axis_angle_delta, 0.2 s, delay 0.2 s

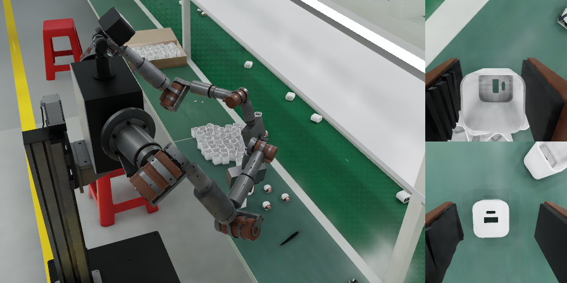R 424 -102 78, 4 28 -96, 100 -2 3, 50. L 588 78 95, 20 -29 -93, -71 -70 7, 36. Camera -241 -1458 1342, 30 77 -56, 93 -37 0

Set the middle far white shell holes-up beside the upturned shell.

right position: 0.6 0.3 0.7; rotation: 0.99 -0.10 -0.12 14.7; gripper: 5.0
left position: -1.2 -1.3 0.8; rotation: -0.84 0.48 0.27 15.9; gripper: 2.9
